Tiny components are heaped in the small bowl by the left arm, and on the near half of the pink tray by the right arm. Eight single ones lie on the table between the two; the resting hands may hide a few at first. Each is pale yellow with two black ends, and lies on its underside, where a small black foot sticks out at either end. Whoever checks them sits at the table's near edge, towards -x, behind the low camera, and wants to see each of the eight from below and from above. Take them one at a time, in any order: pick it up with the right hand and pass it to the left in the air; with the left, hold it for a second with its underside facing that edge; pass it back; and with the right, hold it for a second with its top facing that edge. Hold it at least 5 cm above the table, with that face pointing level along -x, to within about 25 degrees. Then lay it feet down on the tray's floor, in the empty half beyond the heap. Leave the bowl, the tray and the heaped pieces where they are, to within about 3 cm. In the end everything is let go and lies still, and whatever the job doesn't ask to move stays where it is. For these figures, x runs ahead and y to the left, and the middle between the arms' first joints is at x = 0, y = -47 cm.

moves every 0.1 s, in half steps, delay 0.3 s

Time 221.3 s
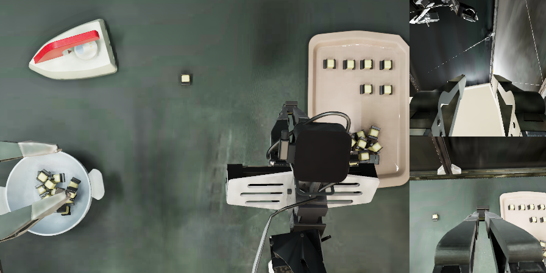C586 R526663267501555583600499500012 L471620249592465519480498598042

R496514498 L507518502
R496514498 L506514503
R497510497 L504508502
R497506497 L500504500
R499504499
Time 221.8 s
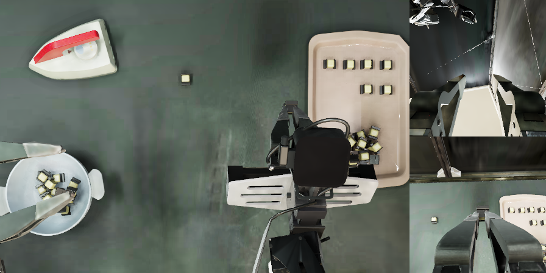C586 R526664268501553585600498500012 L472622250592467519480500598042

hold
hold
hold
hold
hold
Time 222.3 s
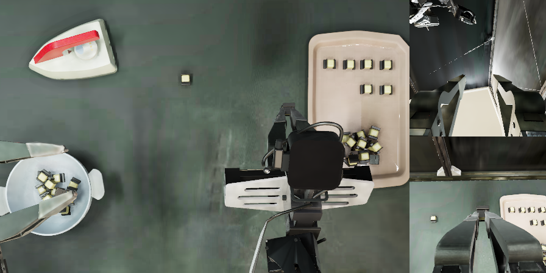C586 R525665267501553585600497501012 L472623250593467519480500598042

hold
hold
hold
hold
hold
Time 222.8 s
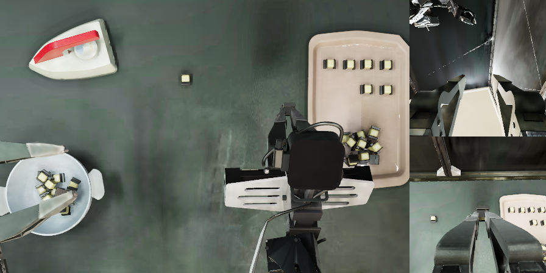C586 R525665267501553585600497501012 L472623249593467519480500598042

hold
hold
hold
R508510503491490490490
R517520509480480481490
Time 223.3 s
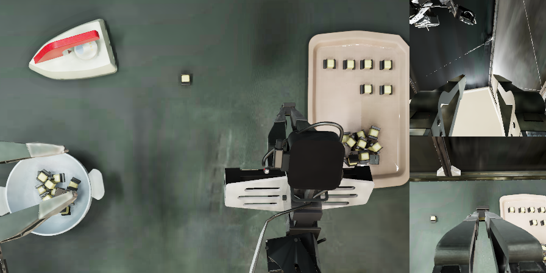C586 R525665267501553585600497501012 L472623249593467519480500598042

R530530515467468470490
R541534524459462464490
R544540525455458463490
R544542522452458463490
R545542519452460463490
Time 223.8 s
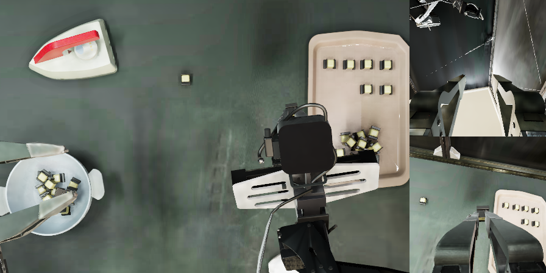C586 R528670268497564577597482518012 L472623249593467519480500598042

R545542519452460463490
R540538517453460464490
R535538520453460464490
R532538520453460464490
R533538521452460463490
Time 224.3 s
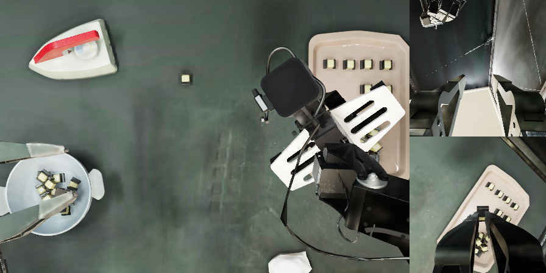C586 R539680273502587549572464560012 L472623249593467519480500598042

R533536521453462464490
R535538520452460463490
R535542520453460461490
R535546520453460461490
R528560518460466469490
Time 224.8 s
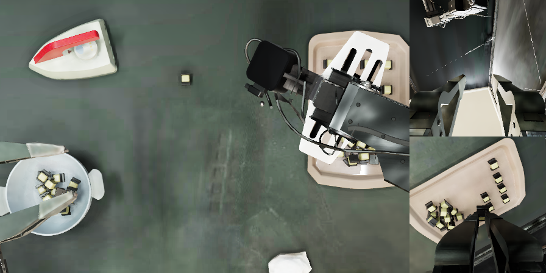C586 R548689277522595520533473591012 L472623249593467519480500598042

R523570517467472473490
R512564513479484486490
R502550509492494497490
R495536507
R496532504
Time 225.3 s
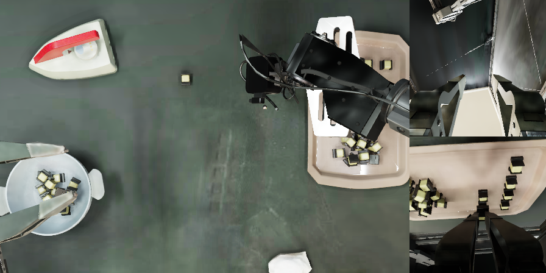C586 R556703280546589501501498600012 L472623249593467519480500598042

R500526500
R503520500
R503510500
R503506500
hold
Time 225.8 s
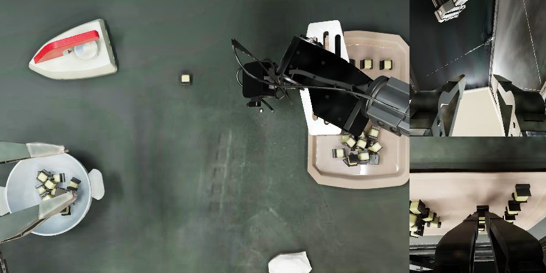C586 R555711282547588501498500600012 L472623249593467519480500598042

hold
hold
hold
hold
hold
hold
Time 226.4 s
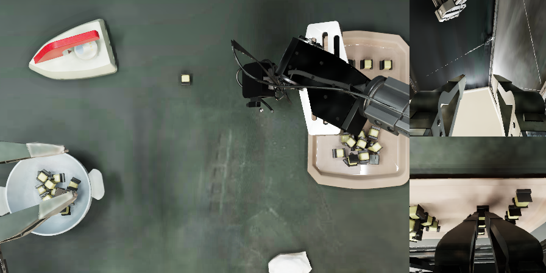C586 R555712282547588501498500600012 L472623249593467519480500598042

hold
R500498500500500500514
R500498500500500500511
R500498500500500500508
hold
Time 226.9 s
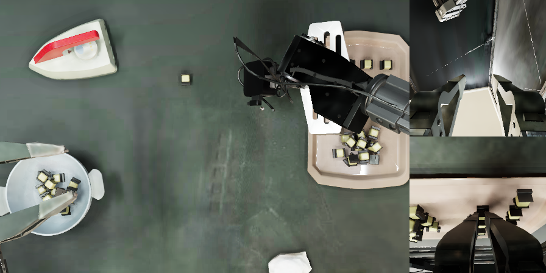C586 R555713282546589500499500600013 L472623249593467519480500598042

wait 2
R500470500
R500444500
R474414502508514509500
R449398504516528518500
R416424504527546529500
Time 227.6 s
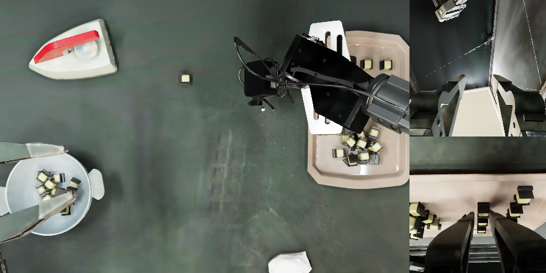C586 R556711281547588499500501600022 L472623249593467519480500598042

R395456498532556535500
R383486496537560540500
R378496498538560538500
R377504499538560538500
R380510499537560540500
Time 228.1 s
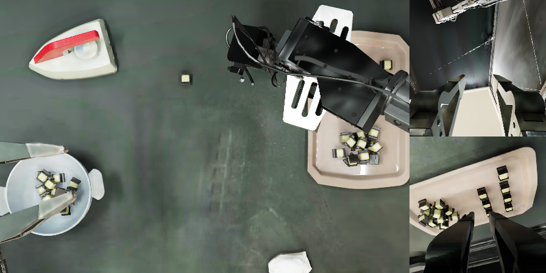C586 R545698281533594501533487593022 L472623249593467519480500598042

R378514498538560538500
R380512499537560537500
R381512498538556536500
R383510499538556536500
R395508498534548531500
